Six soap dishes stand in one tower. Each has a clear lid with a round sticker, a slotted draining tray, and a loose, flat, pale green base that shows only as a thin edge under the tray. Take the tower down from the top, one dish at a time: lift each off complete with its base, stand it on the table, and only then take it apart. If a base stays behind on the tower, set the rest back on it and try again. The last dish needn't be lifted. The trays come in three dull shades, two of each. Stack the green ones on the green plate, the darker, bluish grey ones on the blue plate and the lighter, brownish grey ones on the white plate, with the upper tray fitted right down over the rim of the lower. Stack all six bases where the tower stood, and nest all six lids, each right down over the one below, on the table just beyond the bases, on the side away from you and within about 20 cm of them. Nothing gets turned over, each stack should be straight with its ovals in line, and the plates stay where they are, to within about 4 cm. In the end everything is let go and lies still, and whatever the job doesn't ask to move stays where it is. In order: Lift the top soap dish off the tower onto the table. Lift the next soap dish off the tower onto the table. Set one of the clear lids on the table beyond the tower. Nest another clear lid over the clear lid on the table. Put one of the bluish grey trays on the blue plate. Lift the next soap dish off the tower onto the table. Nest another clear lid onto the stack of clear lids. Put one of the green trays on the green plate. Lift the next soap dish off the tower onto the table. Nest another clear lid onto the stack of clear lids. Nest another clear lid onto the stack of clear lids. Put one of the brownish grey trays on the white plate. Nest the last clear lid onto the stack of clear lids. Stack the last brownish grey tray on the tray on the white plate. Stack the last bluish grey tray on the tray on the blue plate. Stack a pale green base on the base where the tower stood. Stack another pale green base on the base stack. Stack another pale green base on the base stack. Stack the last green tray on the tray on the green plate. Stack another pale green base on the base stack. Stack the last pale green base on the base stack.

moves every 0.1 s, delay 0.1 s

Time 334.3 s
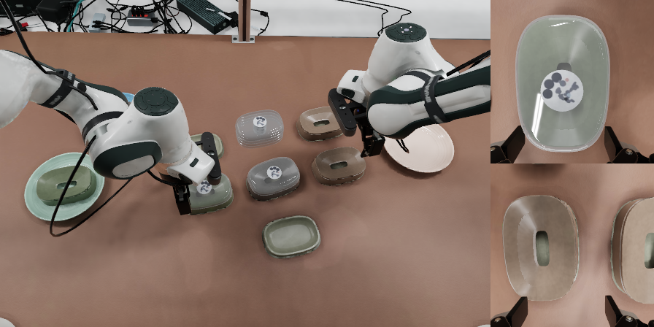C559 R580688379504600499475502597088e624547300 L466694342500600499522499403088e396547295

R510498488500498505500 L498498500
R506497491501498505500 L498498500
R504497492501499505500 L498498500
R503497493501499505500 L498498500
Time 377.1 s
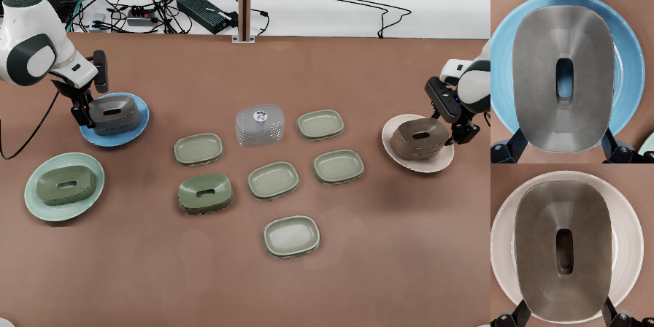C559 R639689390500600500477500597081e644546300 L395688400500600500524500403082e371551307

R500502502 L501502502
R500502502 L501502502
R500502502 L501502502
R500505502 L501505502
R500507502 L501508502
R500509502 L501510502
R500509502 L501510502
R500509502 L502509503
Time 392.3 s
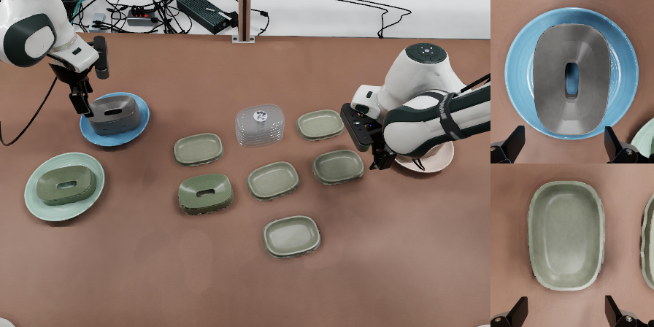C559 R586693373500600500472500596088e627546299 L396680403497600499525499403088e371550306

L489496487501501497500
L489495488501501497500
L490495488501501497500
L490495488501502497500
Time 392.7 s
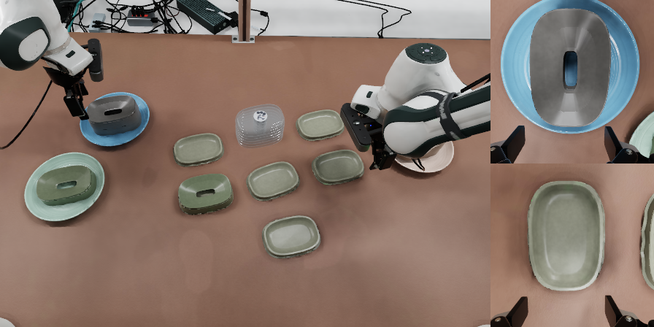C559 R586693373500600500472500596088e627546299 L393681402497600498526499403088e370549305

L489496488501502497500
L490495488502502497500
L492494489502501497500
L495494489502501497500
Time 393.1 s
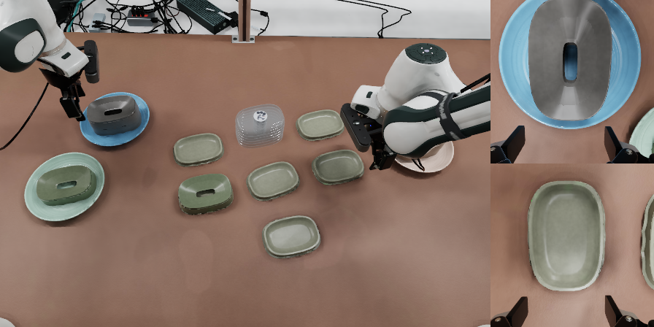C559 R586693373500600500472500596088e627546299 L391681401498600498525499403088e369549305

L497493490501501497500
L498493490501502498500
L498493491501502498500
L498493491501502498500
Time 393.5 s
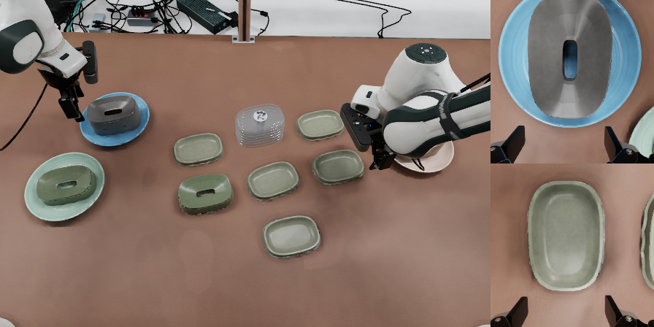C559 R586693373500600500472500596088e627546299 L390681401498600499525499403088e369549304

L498493491
L497495493
L498497495
hold
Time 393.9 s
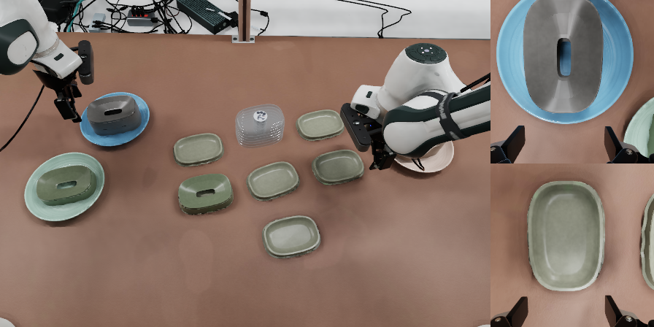C559 R586693373500600500472500596088e627546299 L390679399499600499524500403088e369547302

L501502501
L502503502
L501503503
L501503503
L501503503
L501503503
L501503503
L501503503
L501502503
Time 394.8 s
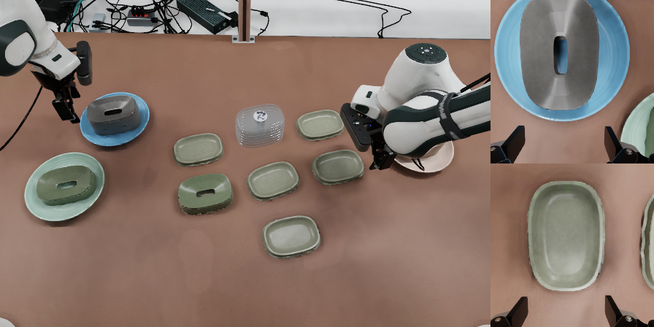C559 R586693373500600500472500596088e627546299 L389679398499600500524500403088e369546301

L501501503
L501500503
L501499503
L501499503
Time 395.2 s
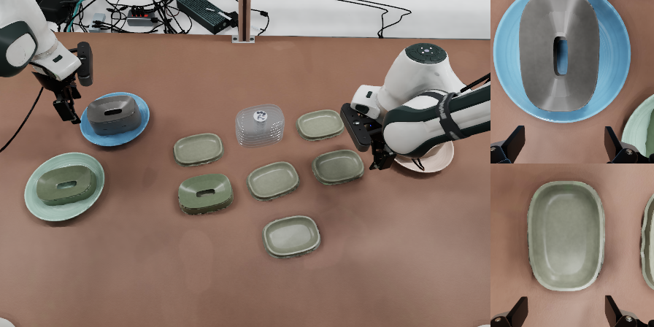C559 R586693373500600500472500596088e627546299 L389680398500600500524500403088e369546301

hold
hold
hold
hold
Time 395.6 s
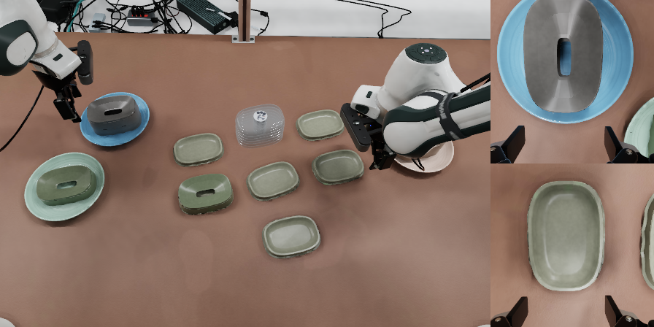C559 R586693373500600500472500596088e627546300 L390680399500600500524500403088e369547302

hold
R499508502 L509500495
R497517504500501500500 L518500492
R495520502 L529500488
R493521501 L537501484
R491516501 L542501480
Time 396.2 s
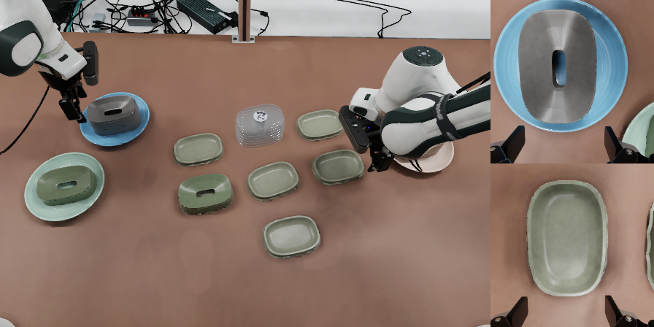C559 R585696373499600499472501596088e627547301 L395680398501600500522500402088e370547302

R490510501 L544501477
R490505502502501498500 L543501476
R490501502503502498500 L540501477500497502500
R494500503503502498500 L539500477501497502500
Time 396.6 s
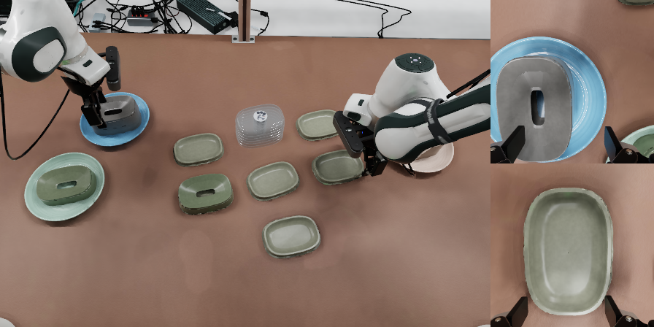C559 R582700371498600497471502596088e626550304 L409680394502600499522499402088e374547302

R498500503503502498500 L538500478501497502500
R501501503503502498500 L537500478501498502500
R502501503503502498500 L537501478501498502500
R502501503503502498500 L537503479501498502500
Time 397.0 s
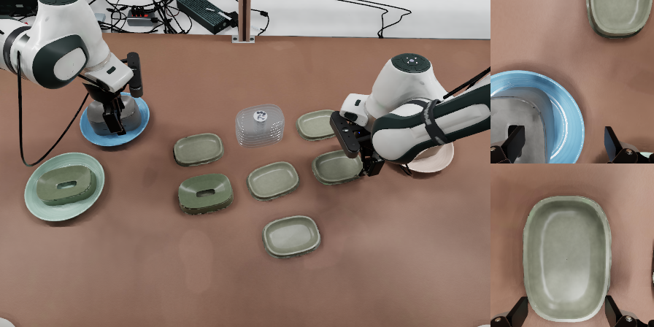C559 R580700371498600498471502596088e625550304 L423680389502600498523498403088e378547301

R502501503503502498500 L537506479502498502500
R502501503503502498500 L536511480502498502500
R502500502 L536516482502498503500
L534521485502498503500
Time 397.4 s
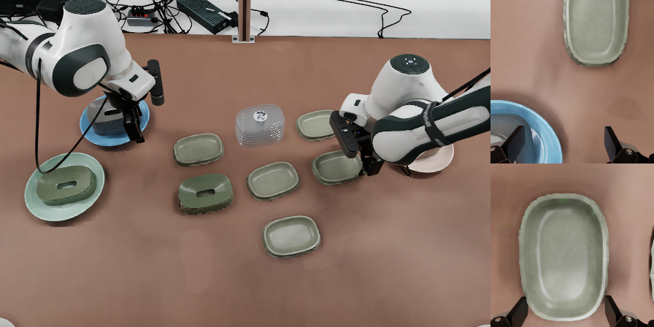C559 R580700372499600499473500596088e625550304 L436681383502600498523497403088e383547301

L530524488502499502500
L522520494503499502500
R501500498 L518518498503499502500
R501500498 L514515500503498502500
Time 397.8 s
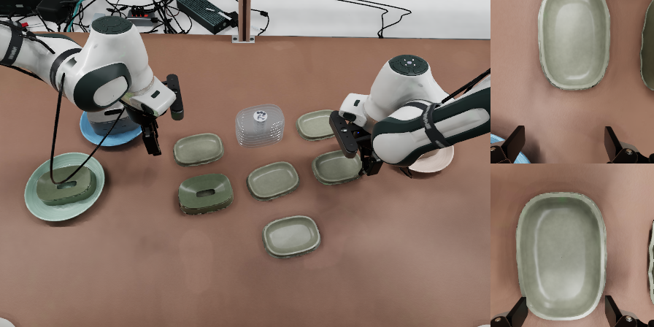C559 R580700373500600500474500596088e624550304 L445687377501600497523497403088e387550303

R501500498 L513512501503498502500
R501500498 L511511502503498502500
L508508503503499502500
L506507503504499502500
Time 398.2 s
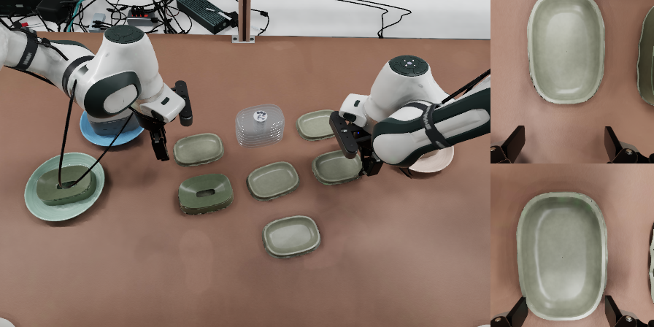C559 R580700372500600500474500596088e624550304 L450690376502600496523496403088e389552305

L505507504504499502500
L505507503504499502500
L506507502503499502500
L506507502503499502500
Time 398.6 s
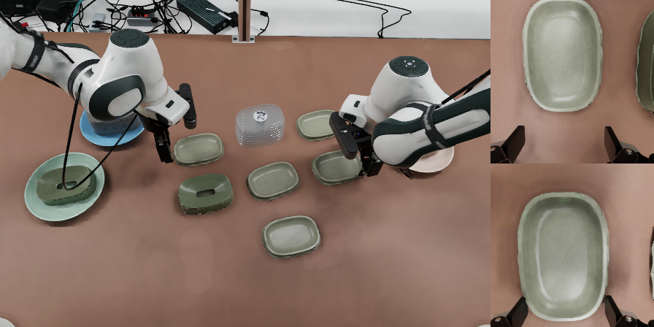C559 R580700372500600500473500596088e624550304 L452692375502600497523496403088e390553306

L504506503503498502500
L501505504504498502500
L499503505504499502500
L498502505504499502500
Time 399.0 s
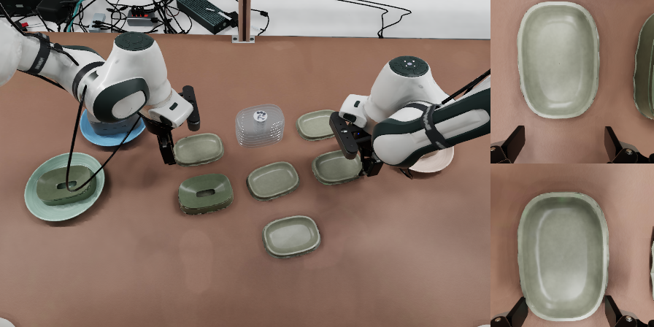C559 R580700372500600500473500596088e624550304 L453693375502600496523496403088e391554307

L498502505504499502500
L498501504503499502500
L499501502503499502500
hold
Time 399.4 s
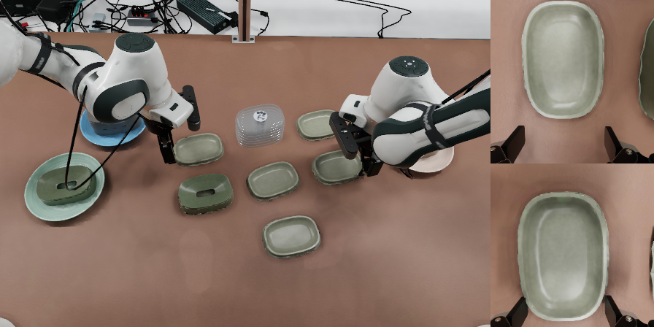C559 R580700372500600500474500596088e624550304 L453693376501600498524498403088e391554307

hold
hold
L498500499
L498500500
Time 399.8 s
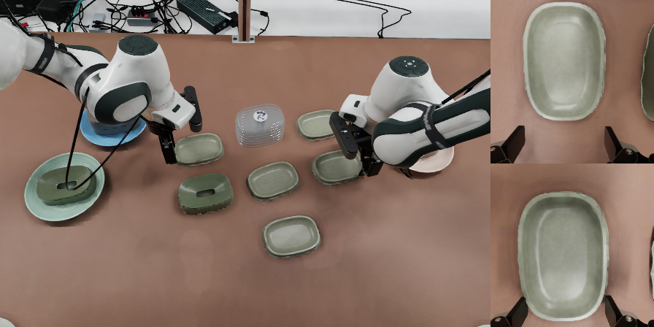C559 R581700372500600500474500596088e624550304 L454694376500600500524500403088e392554306

L498500499
hold
hold
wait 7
R499500500499500500480 L501506502
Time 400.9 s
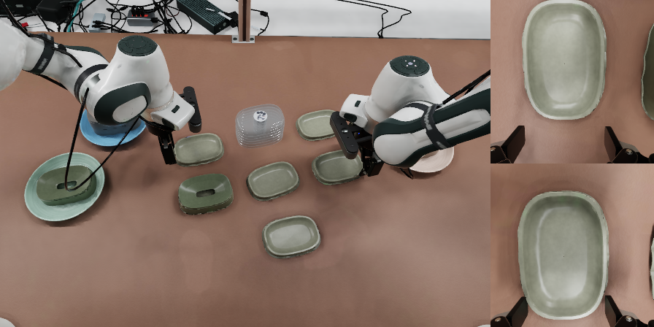C559 R581700372500600500474500596088e624550304 L453694376500600500524500403088e392554306

R499499500499500500480 L502514504
R499500500499500500481 L505518503
R499500500499500500493 L508521503
R500491498499500500493 L512518504
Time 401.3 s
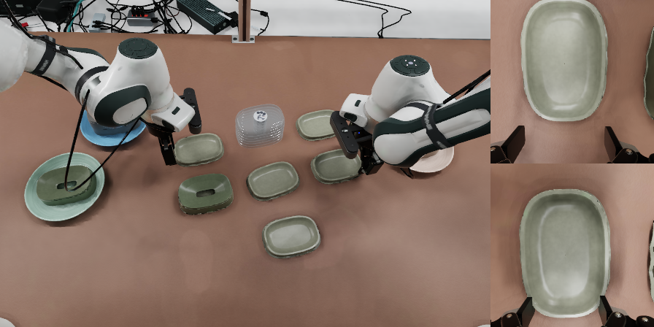C559 R581700372500600501474499596075e624549303 L453696376500600500524500403088e392555307

R500481496499500500493 L515513506
R491473495499499500465 L516507508
R482468493 L517504510
R468472490499497500490 L513503509
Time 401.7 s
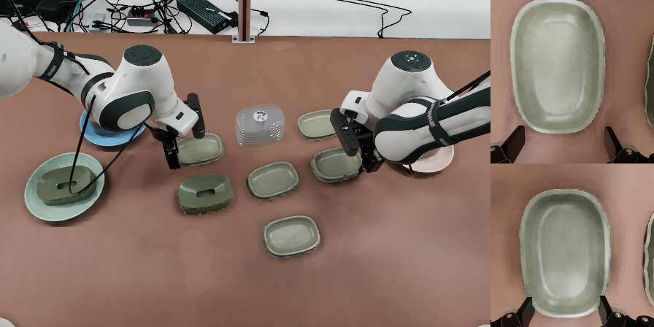C559 R580696372500600501473499596075e625548302 L456699375501600500524500403088e393557309

R458478487499497501490 L509503508
R452485487499498501490 L505504507
R448490488498498501490 L504504507
R446493490 L503505507
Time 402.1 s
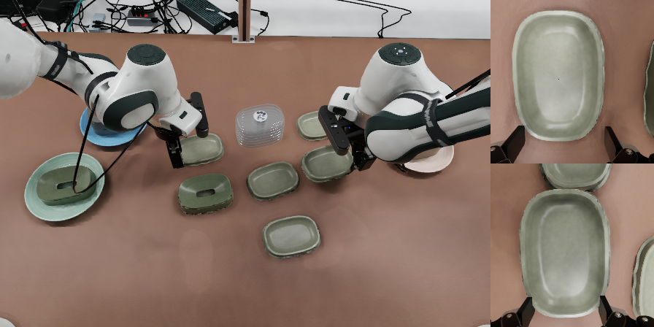C559 R570689369501600502468499595075e623545298 L457699376501600501524500403088e394557309

R445495492498498501490 L504504505
R444498494 L503504503
R444502494498498501490 L502502501
R443506495497498501490
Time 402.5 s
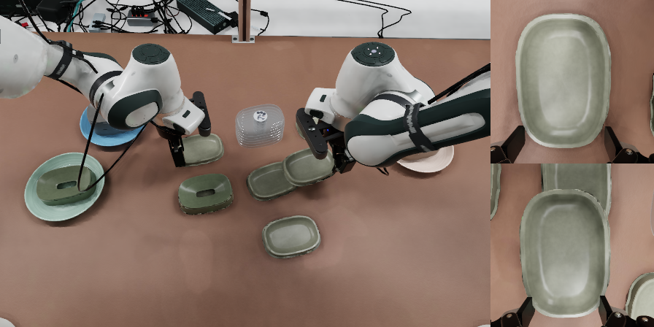C559 R557686365501600502465498593075e618545296 L458700377500600500524500403088e395559310

R444510496497498501490 L499498500
R456511499497499501490 L498498499
R461515501 L498498499
R467517502498500500490 L498498499
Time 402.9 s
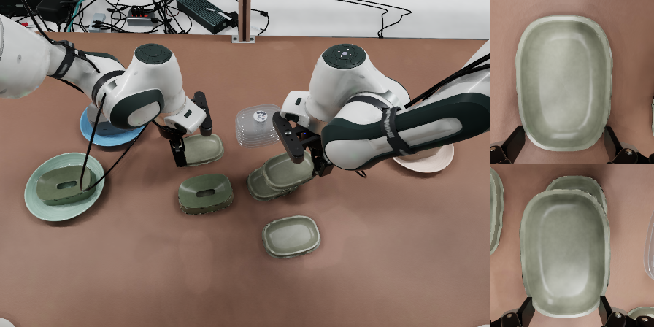C559 R544685362500600502462499592075e614548298 L459700378500600500524500403088e396560310

R469517503 L498498499
R475515504 L498498499
R481518505 L498498498
R487519506 L498498498
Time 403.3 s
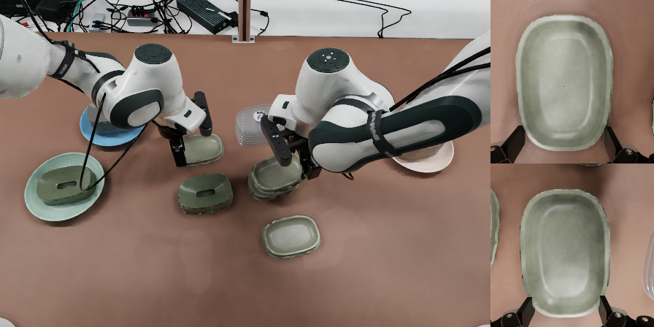C559 R537687361499600501461499592075e611550300 L459700378500600500524500403088e396560310

R491520506 L498498498
R492521507 L498498498
R491518507 L498498498
R491518507 L498498498
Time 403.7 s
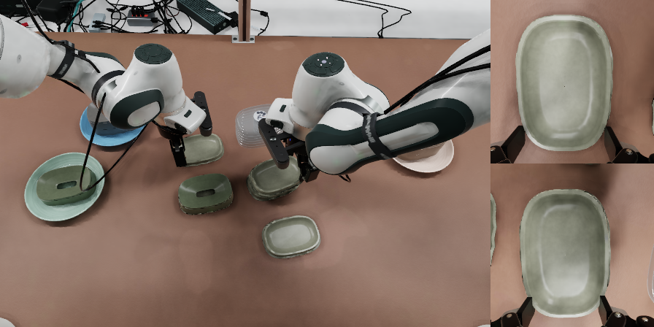C559 R537690361500600500461501592075e610552302 L459700378500600500524500403088e396560310

R490518506 L498498498
R491518506 L498498498
R490516506 L498499498
R490514507
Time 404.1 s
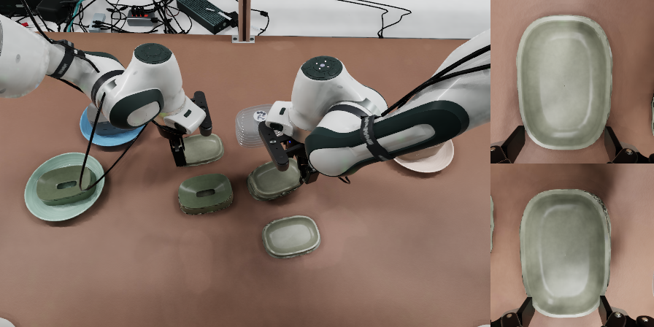C559 R538692360501600499461501592075e610553303 L459700378500600500524500403088e395559310

R490512507
R490511507
R490511507
R490511507
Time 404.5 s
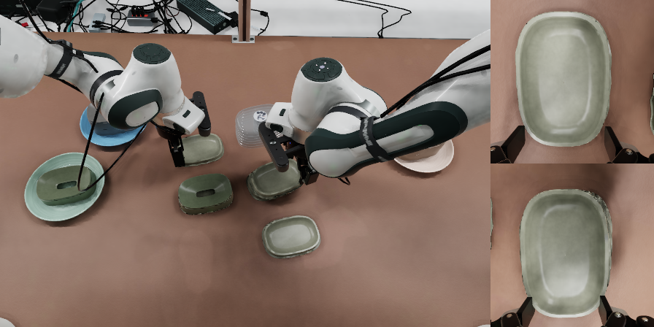C559 R538693360501600499461501592075e609554303 L458700377500600500524500403088e395559310

R490510506 L502500500
R493508504 L502500500
R496504503 L502500500
R499501502 L502500500
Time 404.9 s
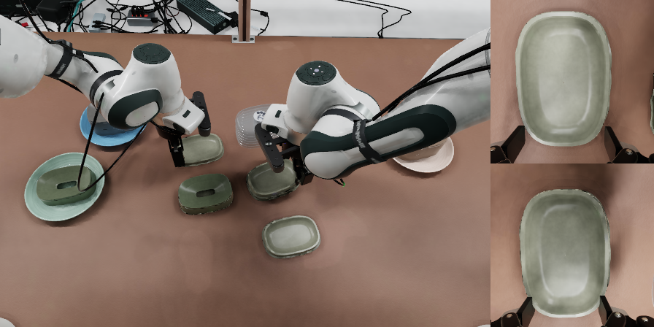C559 R535696362500600500462500592075e608556304 L458700377500600500524500403088e395559310

R501498501 L502500501
R502499499
R502498499
R502498498
R502498498
R502498498
R502498498
R502498498
R502498498
R502498498
R502498498
R502498498
R502498498
R502498498
R502498498
R502498498
R502499499
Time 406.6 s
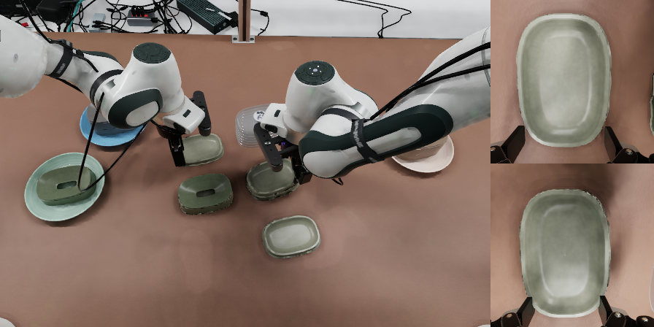C559 R535696362500600500462500592075e607556305 L458699377500600500524500403088e395559310

hold
hold
hold
hold
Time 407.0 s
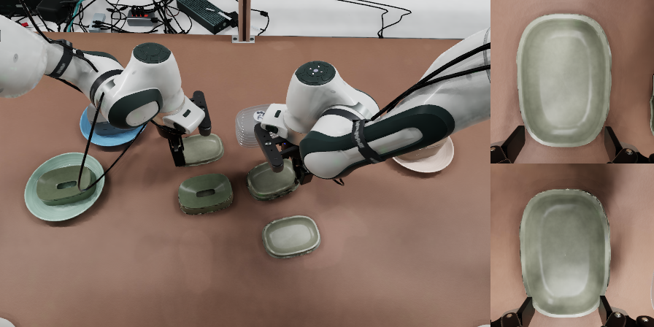C559 R535696362500600500462500592075e607556305 L458699377500600500524500403088e395559310

hold
R500500500500499500514 L500501500499500500480
R499500500500499500514 L500501500499500500480
R499500500500499500514 L500501500499500500481
R499500500500499500509 L500502499499500500494
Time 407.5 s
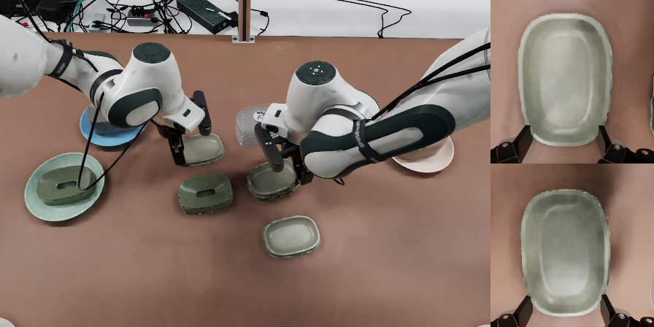C559 R535696362500600500462500592084e608556305 L458699378500600500524500403074e395559310

R508495502 L499493497499500500494
R517491505 L499483496499500500494
R525484512 L502472492499500500466
R530479519500500500500 L505461488499499501490
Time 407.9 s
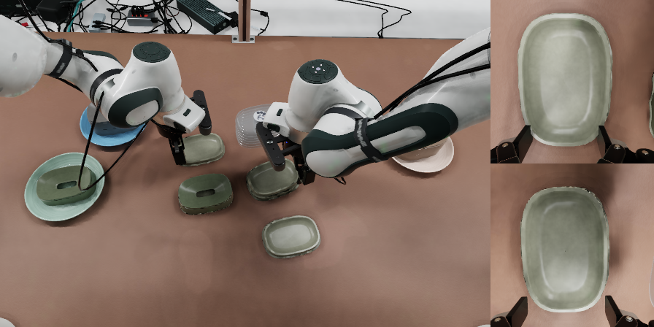C559 R537695363500600500462500593088e609555304 L459699378500600500525500403074e395558310

R532481526 L512460479500498501490
R531485530499501501500 L518463470
R529491531 L522473463500496501490
R526496532497502501500 L523482457500495501490
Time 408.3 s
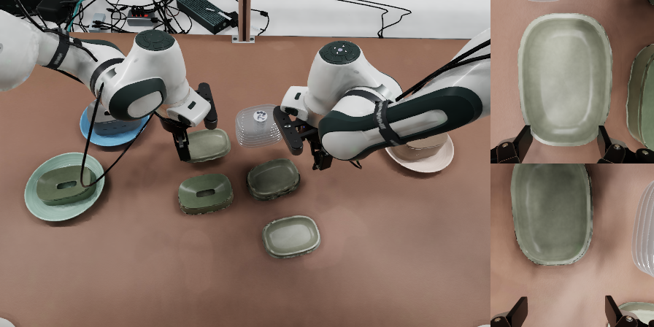C559 R548689372501600502463498593088e614552304 L464690375501600500524500403074e395555306

R524499534497502502500 L524488455499494502490
R521500537497502502500 L524490456500494502490
R520503540497502502500 L526489460500493502490
R519507541497503503500 L527489464500493502490
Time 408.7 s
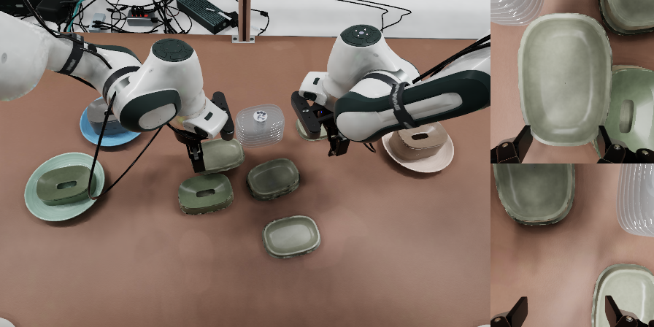C559 R558687381503600503466498594088e618552305 L474688364501600499526499404074e398553303

R517511541496503503500 L529488469500494502490
R517514542496503504500 L532488474500494502490
R517516543496502504500 L537488481500494501490
R517517543496502504500 L541489486500493501490
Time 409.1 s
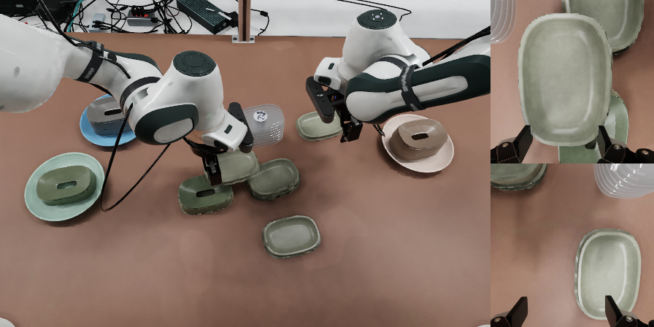C559 R568687392503600503469498595088e621555308 L484686355501600500530499404074e402553300

R516518542496502504500 L544493491500493501490
R514518541497502504500 L547498494499494501490
R510518536497502504500 L548502497499494501490
R506517530497502503500 L546505499499494501490
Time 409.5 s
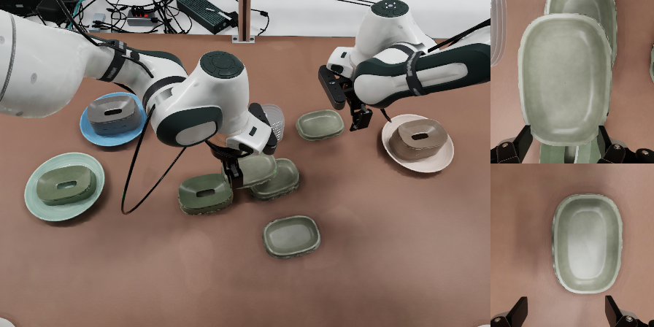C559 R576689403503600503472498596088e624559313 L496683352501600500533500406074e407555299

R500515521497501503500 L535505501500495501490
R494513514497500503500 L529508502500495502490
R491511508497499503500 L524510503501496502490
R491510506497499503500 L521510503501496502490
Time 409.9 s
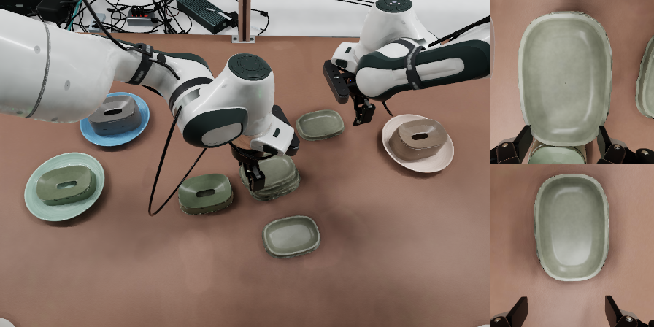C559 R580691408503600503474498596088e625562316 L507684351502600499535498406074e413561301

R491509505497499503500 L515507503501497502490
R491509505497499503500 L509508502501497502490
R491509505498499503500 L504509502502497502490
R493507505 L501510502502497502490
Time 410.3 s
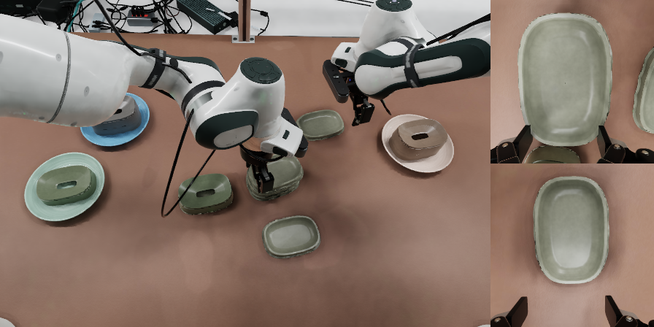C559 R579692408501600501473500596088e625564317 L511687351502600498536497407074e416565302

R496504503 L500510501502498502490
R499501502 L501509501503498502490
R501498500 L502509501503498502490
R502497499 L502509502503498501490
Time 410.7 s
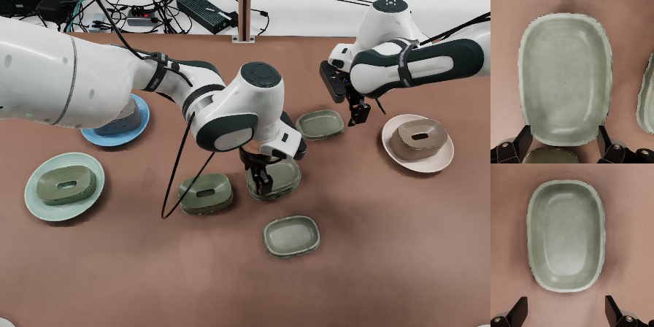C559 R577694409500600500472500596088e624566318 L510690351501600497537497407074e417567303

R502497498 L503506503504498501490
R502497498 L503504504504498501490
R502497498 L503502504504498501490
R502497498 L504501503504498501490
